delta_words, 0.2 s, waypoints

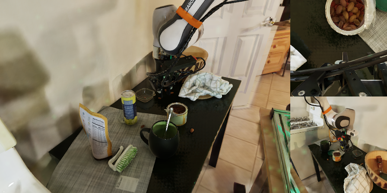R 64 440 692, 2 100 -3, -87 0 -49, 36. Camera 540, -3 55 84, 100 5 0

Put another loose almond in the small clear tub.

R right 52 up 13 near 57 tipaway 2 cw 7 tipleft 1 close 1
